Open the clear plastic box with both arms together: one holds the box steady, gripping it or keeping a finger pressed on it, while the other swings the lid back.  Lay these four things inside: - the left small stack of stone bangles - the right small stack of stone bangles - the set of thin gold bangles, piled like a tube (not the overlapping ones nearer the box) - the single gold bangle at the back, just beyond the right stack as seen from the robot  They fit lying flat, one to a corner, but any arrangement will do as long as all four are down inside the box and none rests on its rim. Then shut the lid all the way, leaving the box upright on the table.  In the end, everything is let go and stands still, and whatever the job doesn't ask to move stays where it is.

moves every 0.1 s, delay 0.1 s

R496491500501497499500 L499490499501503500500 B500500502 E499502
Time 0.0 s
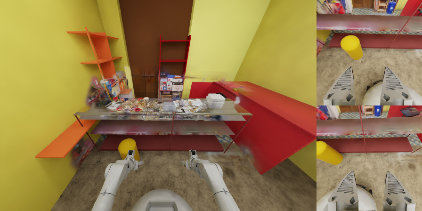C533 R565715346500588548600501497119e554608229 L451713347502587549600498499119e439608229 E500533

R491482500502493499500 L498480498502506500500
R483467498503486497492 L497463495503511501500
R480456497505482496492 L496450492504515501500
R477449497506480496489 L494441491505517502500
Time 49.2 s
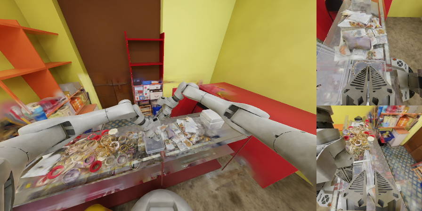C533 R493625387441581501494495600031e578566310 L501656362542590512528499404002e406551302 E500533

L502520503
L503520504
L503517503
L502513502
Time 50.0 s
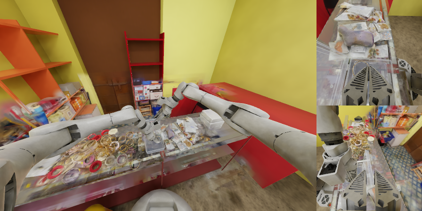C533 R493625387441581501494495600031e578566310 L502664364542590512528500404003e409555303 E500533

L500502499500499500509
L499502498
L500501498
hold
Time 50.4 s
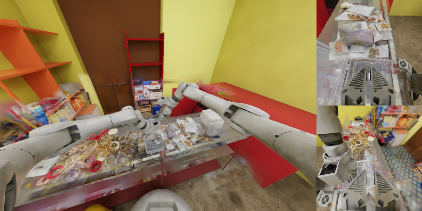C533 R493625387441581501494495600031e578566310 L502665364542590513529500404012e408555303 E500533

hold
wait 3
L500490500
L500480500
L494467501500499500500
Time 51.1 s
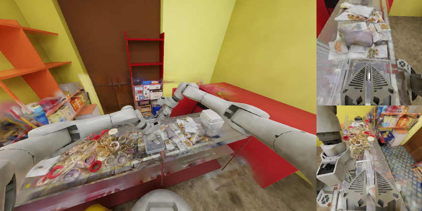C533 R493625387441581501494495600031e578566310 L502662363542590512529499404012e407554302 E500533

L488458500500498500500
L468470498501494501500
L451487494501490501500
L441501495499488501500
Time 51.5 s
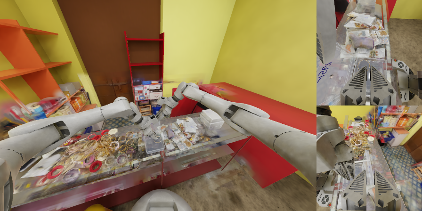C533 R493625387441581501494495600031e578566310 L492649363542589517537501407012e399548297 E500533

L441505498499488501500
L439504510500486500505
L435504516499485500505
L433503524499485500505
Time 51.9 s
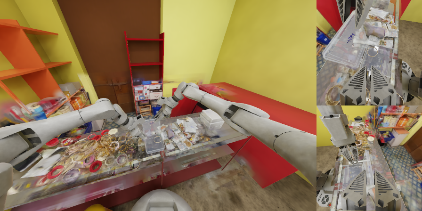C533 R493625387441581501494495600031e578566310 L468650366537590523554499416016e389545286 E500533

L436501528500485500500
L439501528500486500500
L440501528500486500500
L442502529500486500500
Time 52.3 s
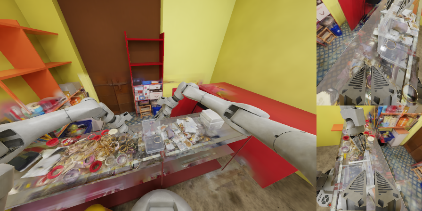C533 R493625387441581501494495600031e578566310 L446650375532590529568499427018e386542281 E500533

L443502529501486500500
L465504520501492500500e501507500
L485505511501497500500e502509501
L498510499
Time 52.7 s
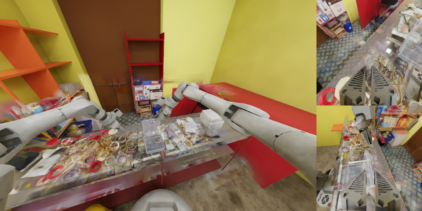C533 R493625387441581501494495600031e578566310 L428651385527590535578500438018e386542280 E500533

L499505499
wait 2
L500500502
L500500502
hold
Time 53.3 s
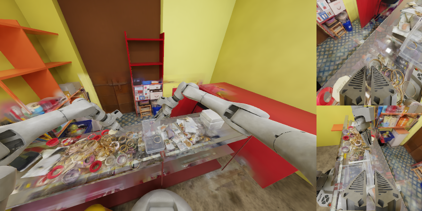C533 R493625387441581501494495600031e578566310 L427653384527590534578500438018e386543281 E500533

hold
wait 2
L501507501
L503514502
L506521503
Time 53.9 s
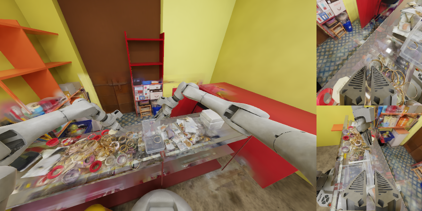C533 R493625387441581501494495600031e578566310 L428654385528590535578500438018e387544281 E500533

L506524505
L506522506
L505518506
L503510503
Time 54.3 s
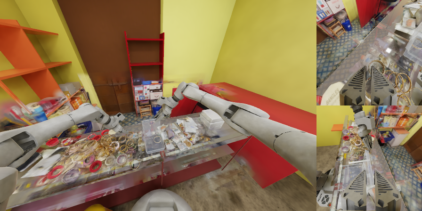C533 R493625387441581501494495600031e578566310 L430662387528590534578500438018e389548284 E500533

L501504501
L499502500500500500495
L499502500500500500495
L499502499499500500495
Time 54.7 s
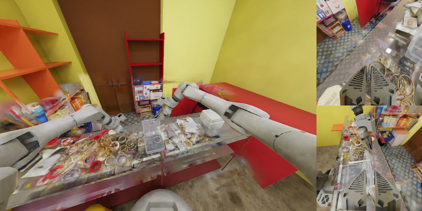C533 R493625387441581501494495600031e578566310 L430663388528590535578500438013e390549285 E500533

L500502499499500500495
L500500501500500500495
L499499500500500500495
L499500500500500500495
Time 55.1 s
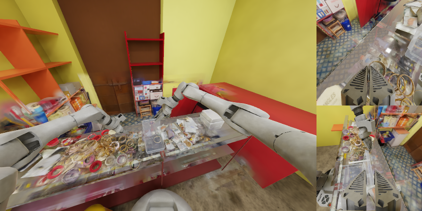C533 R493625387441581501494495600031e578566310 L430664387528590534578499438005e390550285 E500533

hold
hold
L500500500500500500509
L500500500
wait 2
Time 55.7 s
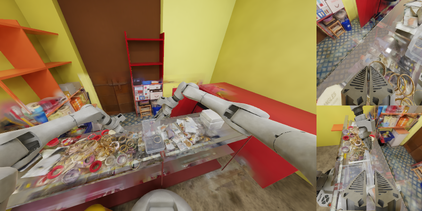C533 R493625387441581501494495600031e578566310 L430664387528590534578499438005e390549285 E500533

hold
L500490500500500500490
L501481501
L501468501
L502460500
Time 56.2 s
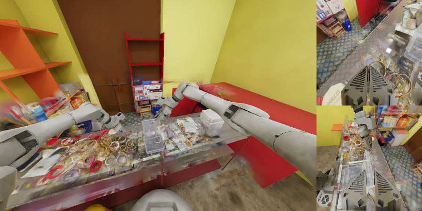C533 R493625387441581501494495600031e578566310 L430659387527590534578500437005e389547284 E500533

L515464490500501500496
L530474480500502500496
L542490469499504500496
L548502462499505500496
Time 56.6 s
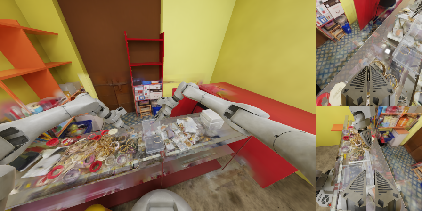C533 R493625387441581501494495600031e578566310 L438646383528589535577500436005e387544282 E500533

L555507459499506500496
L557508458498507500496
L560507463498507500496
L560505470499506500496
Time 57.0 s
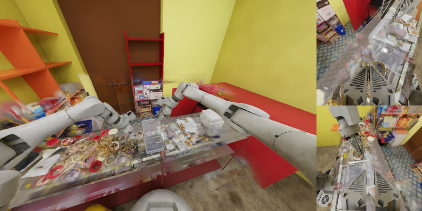C533 R493625387441581501494495600031e578566310 L462646368531590532571501429005e388549281 E500533

L561504478499506499496
L561503483499506499496e522517526
L564504489499506499496e529514532
L564500499501505500496
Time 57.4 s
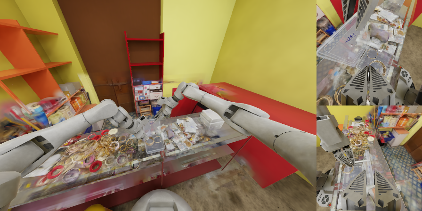C533 R493625387441581501494495600031e578566310 L485649361533590528565500424005e396557289 E500533

L544501500500504499496
L524504497499503499496e510496513
L504503502e501491506
L500497506
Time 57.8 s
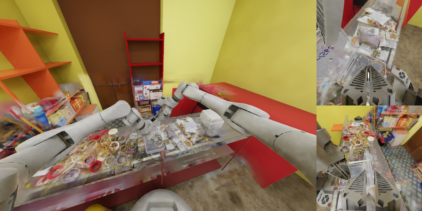C533 R493625387441581501494495600031e578566310 L497650360534590527562499422005e403560296 E500533

L500498503
hold
hold
hold
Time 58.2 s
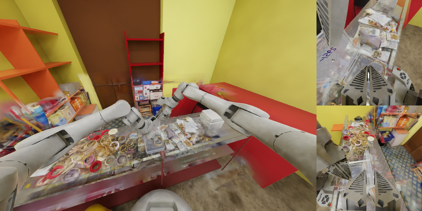C533 R493625387441581501494495600031e578566310 L497650361534590527562500422005e403559296 E500533

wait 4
L500507501
L501514501
L501520499
L502521496e500494503
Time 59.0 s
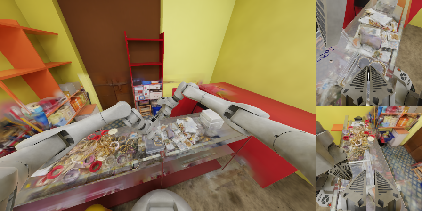C533 R493625387441581501494495600031e578566310 L497653362535590528563500422005e403559296 E500533

L502521495e500492504
L500514503
L500513503
L501513500
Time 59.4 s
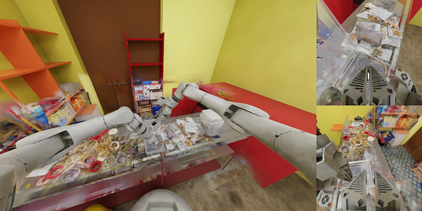C533 R493625387441581501494495600031e578566310 L498660361535590527563500422005e403558297 E500533

L501509498
L500505498e500496502
L499503498500500500514e499493503
L497503498499499501510
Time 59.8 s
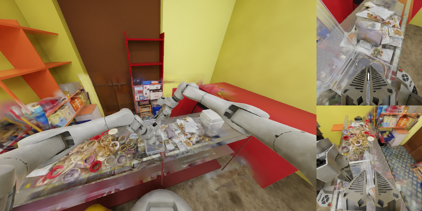C533 R493625387441581501494494600031e578566310 L499661361535589528563500422005e404559297 E500533

L500500500500500500508
L500500500
hold
L498502499
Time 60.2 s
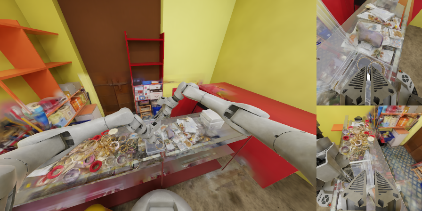C533 R493625387441581501494494600031e578566310 L499661362535589529563500423014e404559297 E500533

L499503498
L499503498
L499503498499500501495
L499502498499500501495
L499502498500500501495
